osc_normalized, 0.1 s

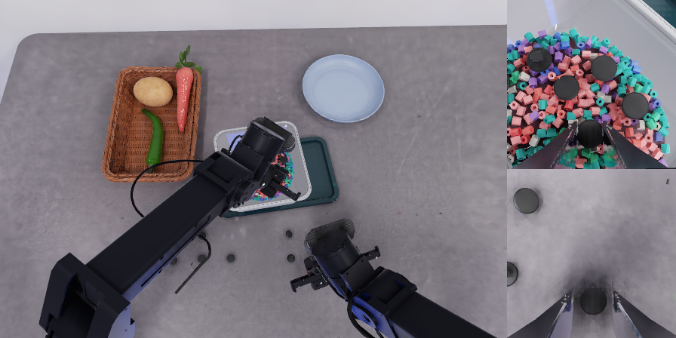R 275 -136 21, 44 14 -89, 30 -95 0, 24. L 445 -37 66, 41 -31 -86, -61 -79 0, 15. Camera 143 4 774, 40 -1 -92, -4 -100 0

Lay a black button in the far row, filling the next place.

[0.047, -0.005, 0.074, 0.002, -0.006, 0.063, 0.47, 0.000, -0.001, 0.015, 0.000, 0.000, 0.000, 1.00]
